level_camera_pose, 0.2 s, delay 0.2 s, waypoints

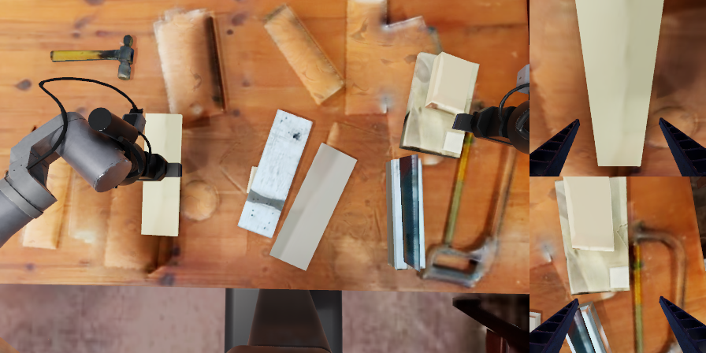R 409 695 145, 6 97 24, 96 1 -26, 102. L -288 783 70, 2 100 0, 100 -2 0, 103. Camera 833, -4 100 8, 100 4 0
R602674286506597524596501474102 L428696268502600500600498500103

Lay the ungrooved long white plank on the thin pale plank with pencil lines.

R602674287505597524597502474103 L429679268501600500600499500103
